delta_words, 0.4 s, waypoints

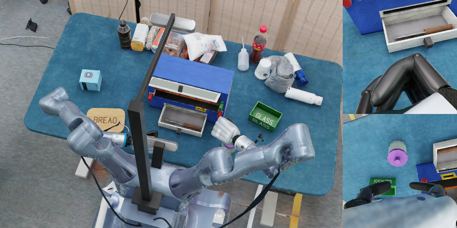R 216 1566 792, 19 92 33, -86 -1 51, 31, tips -2 94 119, -15 121 146, -20 78 90, -37 80 83, -54 81 72. L -72 1718 858, 34 68 65, 86 5 -50, 24, tips -1 96 120, 19 117 149, 19 79 82, 36 83 73, 54 83 67. Camera 1787, 0 87 49, 100 0 0

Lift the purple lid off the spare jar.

R right 18 down 89 away 32 tipaway 16 cw 16 tipright 14 open 9t500500500i500501500l500500500 L right 0 tipaway 0 open 4i500499500r500500500l500500500
